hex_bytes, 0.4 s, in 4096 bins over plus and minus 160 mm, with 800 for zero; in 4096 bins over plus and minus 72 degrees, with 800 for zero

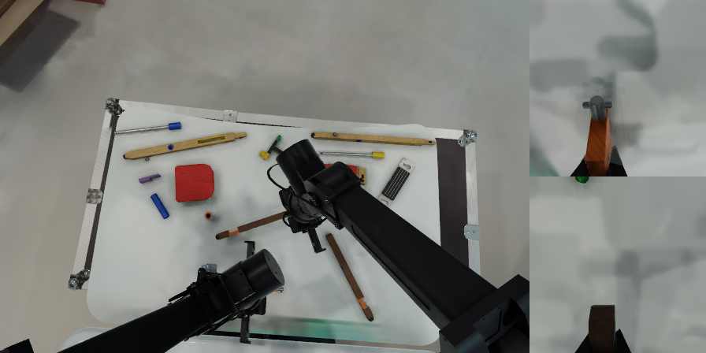R 54 711 87, -18 98 -2, 31 4 -95, 12. L -5 729 -60, 29 96 -3, 7 1 100, 9. Camera 759, 0 98 22, 100 0 0

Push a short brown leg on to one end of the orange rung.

53C70186171D7EF3F6FFF800800800800800800FFF
